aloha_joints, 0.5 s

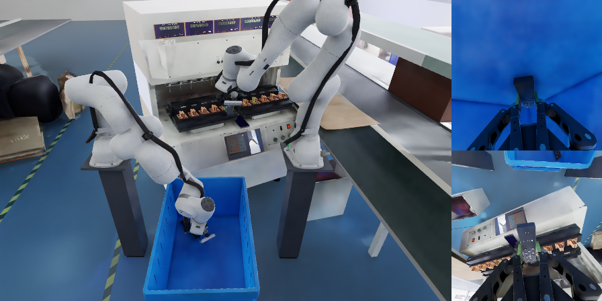R joints 31 -23 44 -161 -2 152 -113, 169 -104 171, 33 6 -94, -18 98 0, 35. L joints 39 -101 -158 -75 -37 140 34, -139 100 -406, 35 33 -88, -68 73 0, 35. Camera -1183 -102 800, 83 1 -55, 1 -100 0
[0.676, -1.755, -2.755, -1.311, -0.641, 2.440, 0.601, 0.40, 0.547, -0.409, 0.773, -2.816, -0.037, 2.660, -1.967, 0.40]

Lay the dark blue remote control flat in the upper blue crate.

[0.682, -1.751, -2.759, -1.313, -0.633, 2.444, 0.599, 0.57, 0.547, -0.409, 0.774, -2.816, -0.037, 2.660, -1.967, 0.00]
